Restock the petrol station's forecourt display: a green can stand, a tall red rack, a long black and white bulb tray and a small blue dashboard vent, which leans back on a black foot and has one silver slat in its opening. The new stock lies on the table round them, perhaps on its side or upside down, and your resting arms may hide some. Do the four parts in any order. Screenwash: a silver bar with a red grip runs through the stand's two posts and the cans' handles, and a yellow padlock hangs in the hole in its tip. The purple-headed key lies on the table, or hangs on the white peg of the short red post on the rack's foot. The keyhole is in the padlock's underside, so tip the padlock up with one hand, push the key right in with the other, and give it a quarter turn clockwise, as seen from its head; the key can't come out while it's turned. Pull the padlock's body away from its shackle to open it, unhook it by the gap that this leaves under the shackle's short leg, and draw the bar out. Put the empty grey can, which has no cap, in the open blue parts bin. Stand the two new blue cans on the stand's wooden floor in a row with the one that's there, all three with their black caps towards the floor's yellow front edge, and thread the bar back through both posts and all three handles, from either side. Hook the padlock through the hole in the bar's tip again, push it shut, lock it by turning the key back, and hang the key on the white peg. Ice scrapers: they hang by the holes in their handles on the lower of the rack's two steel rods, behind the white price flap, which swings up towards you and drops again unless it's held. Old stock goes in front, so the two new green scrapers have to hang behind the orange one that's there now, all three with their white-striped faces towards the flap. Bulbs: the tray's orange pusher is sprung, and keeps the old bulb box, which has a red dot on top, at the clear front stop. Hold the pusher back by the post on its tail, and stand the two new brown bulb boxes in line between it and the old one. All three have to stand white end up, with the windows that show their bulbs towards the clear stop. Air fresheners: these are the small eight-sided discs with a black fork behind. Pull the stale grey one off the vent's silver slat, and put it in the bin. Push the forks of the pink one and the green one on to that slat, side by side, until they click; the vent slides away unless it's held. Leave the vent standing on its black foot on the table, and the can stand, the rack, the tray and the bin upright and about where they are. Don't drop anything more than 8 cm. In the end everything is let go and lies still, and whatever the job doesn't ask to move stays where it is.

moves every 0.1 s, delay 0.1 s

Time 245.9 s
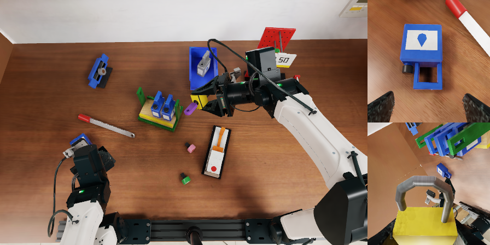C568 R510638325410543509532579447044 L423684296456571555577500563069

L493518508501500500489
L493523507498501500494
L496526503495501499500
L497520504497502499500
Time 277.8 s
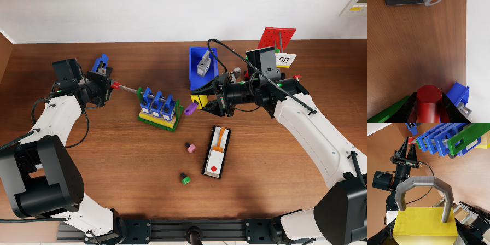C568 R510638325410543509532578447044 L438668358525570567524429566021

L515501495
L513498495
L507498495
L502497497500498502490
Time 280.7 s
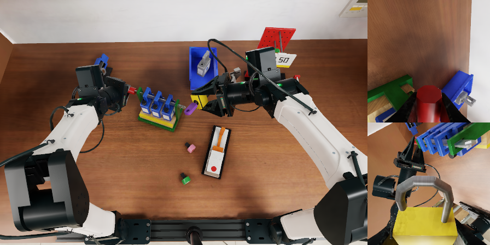C568 R510638325410543509532578447044 L452668353525571566524429567021

L506500499
hold
hold
hold
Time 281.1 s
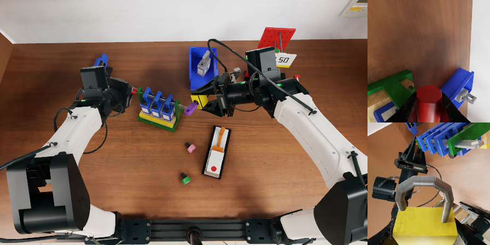C568 R510638325410543509532578447044 L455668352525571566524429567021

L500500501501500500519
L500500501501500500519
L500500500500500500513
hold
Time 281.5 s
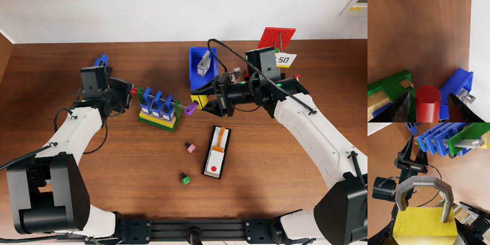C568 R510638325410543509532578447044 L455668352525570566524429566038

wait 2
R501534495502493492490 L494491488499501499500
R502568490504485483490 L488482477
R503589487509479478490 L496473465502509503500
R504591487515475477490 L504470461505515508500
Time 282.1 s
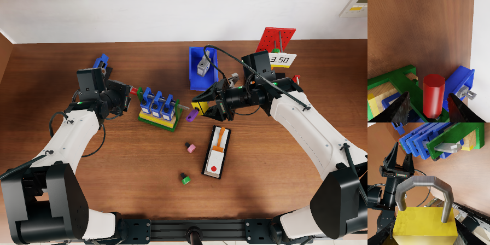C568 R511649323414551502542574448044 L454665347526572565524430568038

R497571491520476482490 L521478458508526516505
R492558497520478485490 L531485458510533522505
R490533502514487491490 L536491457511537526505
R491512504507494496490 L535492457511538528500
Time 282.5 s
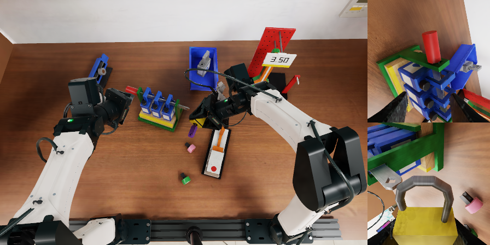C568 R509669322424565493564571470044 L460656333530570564548430554043

R495501504504499499490 L532492457512538529500
R495499504 L530492458513538529500
R496499503 L529492459513537530506
R496500501 L528493459513537530506
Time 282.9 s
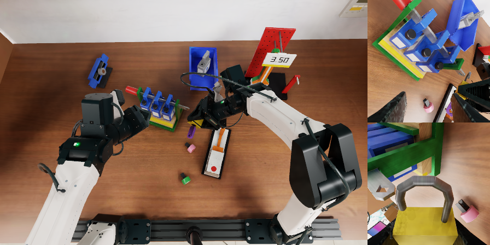C568 R509671322425566494565571475044 L473651317537571560580442519046

R496500501 L529485462515536529506
R496500501 L529479465517535529500
R497500501 L520487477514526522500
R498500501 L511493489511516516500
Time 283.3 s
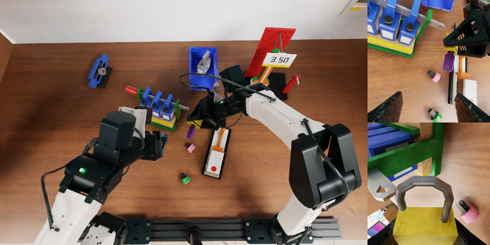C568 R508671322426567494566571475044 L485647301541574553591466477053

R499499502 L502497499506507510500
L498500502502503507500
L497500503501501505500
L498499503501501503500
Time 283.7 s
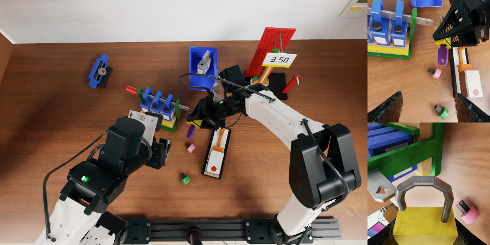C568 R508671322426567494566571475044 L486646299540574554591476466053

L499499503
L499499503
L499499503
L500498503
